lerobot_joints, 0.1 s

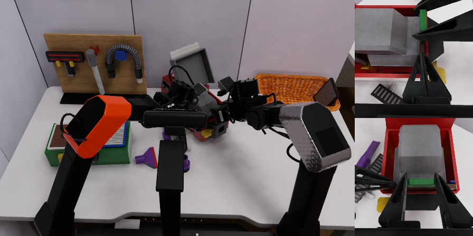R joints 24 99 -59 -6 11 -9, 383 -132 128, 69 50 -52, 59 -81 0, 36. L joints -47 122 -91 2 -3 3, 356 -88 115, 50 -67 -55, -81 -59 0, 0. Camera -385 -19 859, 70 2 -71, 3 -100 0
{"right_j1.pos": 23.9, "right_j2.pos": 99.4, "right_j3.pos": -58.8, "right_j4.pos": -6.3, "right_j5.pos": 11.3, "right_j6.pos": -9.1, "right_grip.pos": 39, "left_j1.pos": -47.4, "left_j2.pos": 121.6, "left_j3.pos": -91.0, "left_j4.pos": 1.5, "left_j5.pos": -2.8, "left_j6.pos": 3.1, "left_grip.pos": 0}

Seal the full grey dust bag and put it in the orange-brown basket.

{"right_j1.pos": 24.0, "right_j2.pos": 97.8, "right_j3.pos": -62.1, "right_j4.pos": -3.0, "right_j5.pos": 11.3, "right_j6.pos": -9.0, "right_grip.pos": 0, "left_j1.pos": -47.3, "left_j2.pos": 122.0, "left_j3.pos": -91.8, "left_j4.pos": 3.0, "left_j5.pos": -3.1, "left_j6.pos": 3.0, "left_grip.pos": 0}
